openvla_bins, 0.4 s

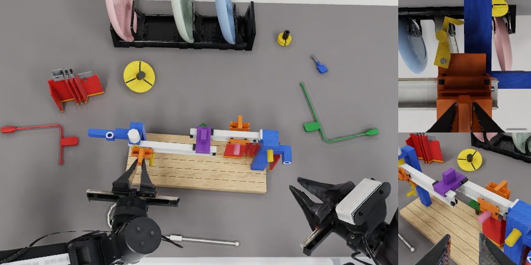R 169 92 606, -64 -46 61, 76 -51 41, 20. L -119 64 728, 5 -77 64, -100 -8 -2, 8. Camera 853, 4 -42 -91

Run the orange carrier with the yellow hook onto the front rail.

128 128 128 128 128 128 58 127 128 127 129 127 128 0
